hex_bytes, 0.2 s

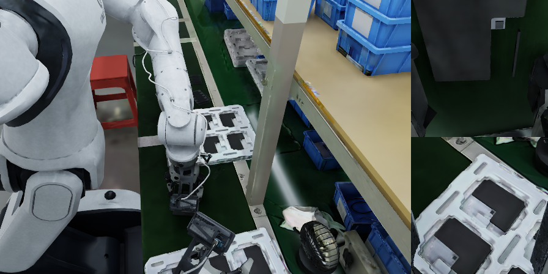R 47 552 279, 54 38 76, 81 0 -58, 81. L -55 708 539, -1 100 0, -100 -1 8, 68. Camera 726, 0 67 74, 100 0 0

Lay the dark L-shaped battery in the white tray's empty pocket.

8008008008008008005518057EB82D8027FF8076FB
